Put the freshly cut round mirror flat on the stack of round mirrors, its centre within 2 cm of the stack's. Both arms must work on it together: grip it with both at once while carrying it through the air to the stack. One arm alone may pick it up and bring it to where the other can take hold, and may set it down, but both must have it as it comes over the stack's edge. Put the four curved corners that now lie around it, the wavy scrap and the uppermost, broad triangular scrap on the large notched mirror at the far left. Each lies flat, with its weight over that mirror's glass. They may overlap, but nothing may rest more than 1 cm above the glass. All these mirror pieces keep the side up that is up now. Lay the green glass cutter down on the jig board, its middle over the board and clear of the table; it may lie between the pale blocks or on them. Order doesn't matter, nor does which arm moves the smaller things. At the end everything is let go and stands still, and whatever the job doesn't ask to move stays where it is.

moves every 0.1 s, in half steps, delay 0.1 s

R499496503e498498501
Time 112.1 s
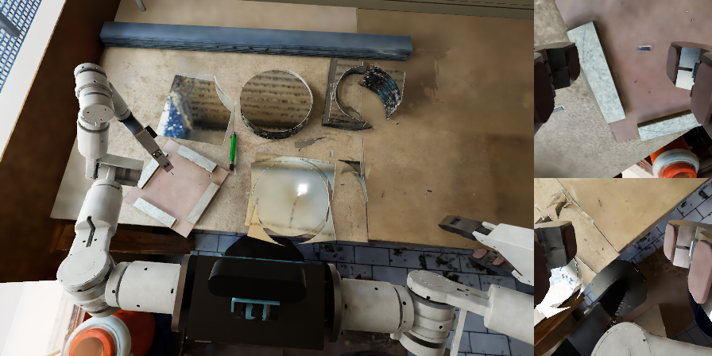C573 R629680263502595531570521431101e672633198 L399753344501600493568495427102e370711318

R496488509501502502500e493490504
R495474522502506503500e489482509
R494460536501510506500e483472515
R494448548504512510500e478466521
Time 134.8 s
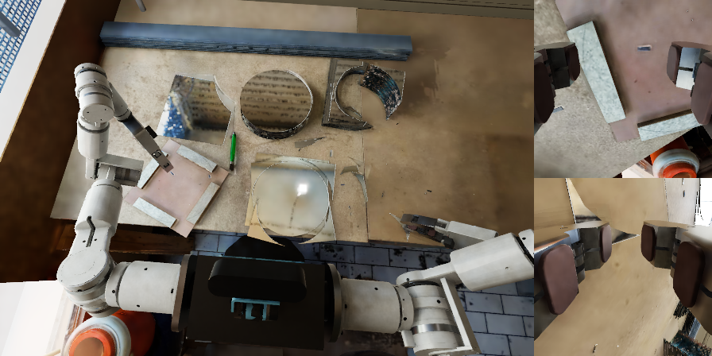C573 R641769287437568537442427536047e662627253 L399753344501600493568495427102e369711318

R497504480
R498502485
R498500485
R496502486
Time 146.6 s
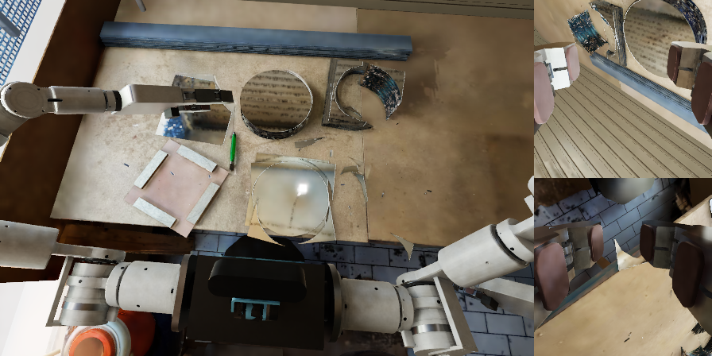C573 R648744239459588523425453546051e636612260 L469688358569563536428564525102e339621257

L567652311481548542500e573476570
L544638311482548539500e571486569
L522620318484546535500e568492566
L504604331484542531500e564500562
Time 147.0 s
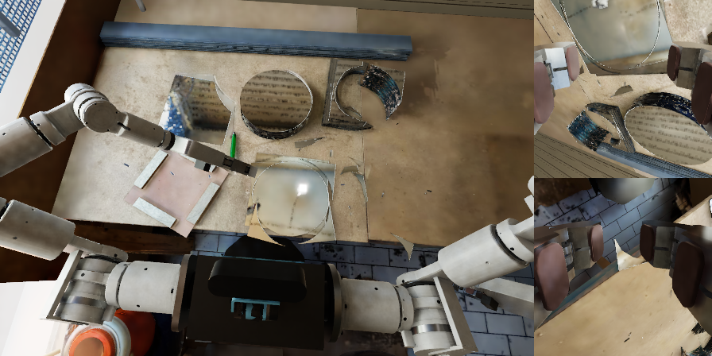C573 R648744239459588523425453546051e636612260 L482719317553585503424545546102e354616271

L489584347485540526500e559506558
L481566366487536522500e549508550
L478550387488530519500e545510543
L477536413491524515500e535510535
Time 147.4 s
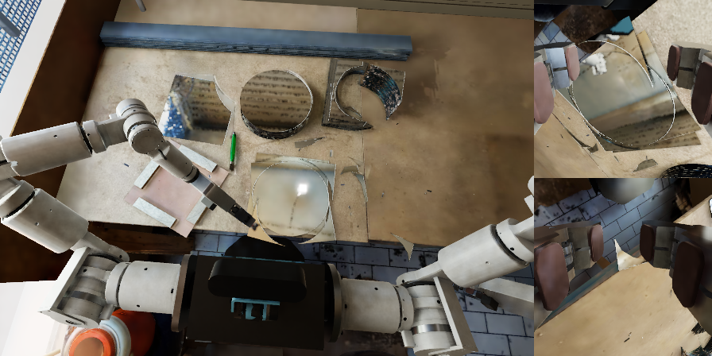C573 R648744239459588523425453546051e636612260 L480735285533592481432537563102e366617282

L482522440495518510500e524508523
L489512467498510504500e513506513
L495506489e502502503
hold
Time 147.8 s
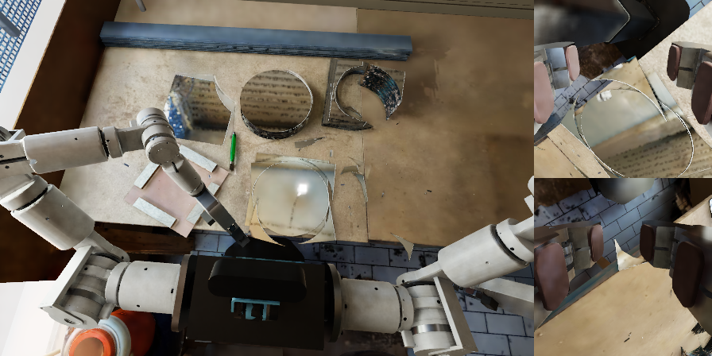C573 R648744239459588523425453546051e636612260 L476740273525593474437536569102e371619287

hold
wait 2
L507502500497500499500e505504509
L525510499490502492500e503526531
L547522497482504485500e497554560
